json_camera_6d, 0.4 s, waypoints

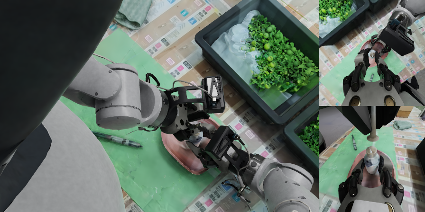R 85 73 910, -79 -44 43, 58 -76 28, 41. L 86 40 823, 64 22 73, 8 93 -35, 13. Camera 941, 0 -35 -94
{"right": {"position": [0.085, 0.073, 0.910], "rotation": [-0.205, -0.468, -0.860, 0.581, -0.765, 0.277], "gripper": 0.041}, "left": {"position": [0.086, 0.040, 0.823], "rotation": [0.762, -0.282, -0.583, 0.078, 0.933, -0.350], "gripper": 0.013}}

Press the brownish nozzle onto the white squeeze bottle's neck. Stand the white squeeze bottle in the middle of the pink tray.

{"right": {"position": [0.085, 0.073, 0.910], "rotation": [-0.205, -0.468, -0.860, 0.581, -0.765, 0.278], "gripper": 0.000}, "left": {"position": [0.084, 0.047, 0.838], "rotation": [0.767, -0.281, -0.577, 0.076, 0.932, -0.353], "gripper": 0.000}}
